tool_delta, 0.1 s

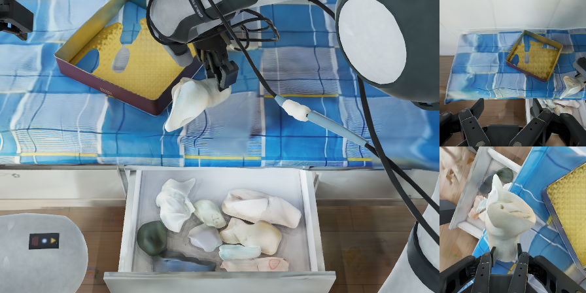R 0 735 661, 11 99 -6, -50 11 86, 39. L -332 508 552, 1 88 48, 100 0 -2, 89. Camera 851, 0 82 57, 100 0 0

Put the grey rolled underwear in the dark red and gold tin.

R490537490500500487461
